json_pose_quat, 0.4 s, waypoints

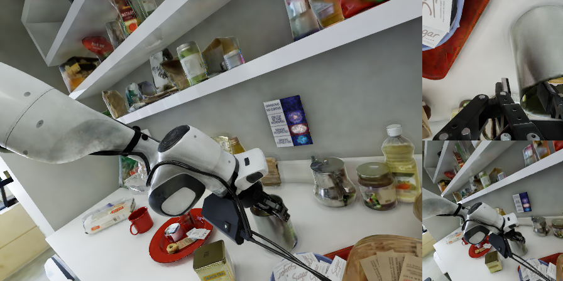R 657 -347 115, 47 -14 -87, 30 95 1, 36. Camera 283 -613 477, 67 70 -25, 60 -71 -37
{"arm": {"position": [0.657, -0.347, 0.115], "rotation": [0.252, 0.149, 0.956, -0.036], "gripper": 0.036}}

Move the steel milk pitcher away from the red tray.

{"arm": {"position": [0.660, -0.350, 0.111], "rotation": [0.253, 0.150, 0.955, -0.040], "gripper": 0.000}}
